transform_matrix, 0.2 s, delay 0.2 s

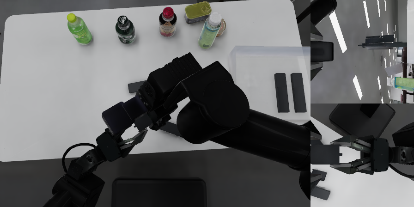R 393 31 264, -17 24 -95, 82 58 0, 56. L 368 59 223, 54 -77 35, 82 57 0, 37. Camera 304 1 853, 20 2 -98, 1 -100 -2
right matrix: -0.548 0.818 -0.174 0.393 0.781 0.575 0.244 0.031 0.300 -0.002 -0.954 0.264; gripper: 0.056
left matrix: 0.197 0.821 0.536 0.368 -0.284 0.571 -0.770 0.059 -0.938 -0.001 0.345 0.223; gripper: 0.037

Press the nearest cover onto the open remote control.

right matrix: -0.547 0.818 -0.178 0.392 0.780 0.575 0.246 0.031 0.303 -0.004 -0.953 0.263
left matrix: 0.200 0.818 0.539 0.371 -0.284 0.575 -0.768 0.060 -0.938 0.000 0.347 0.224; gripper: 0.022
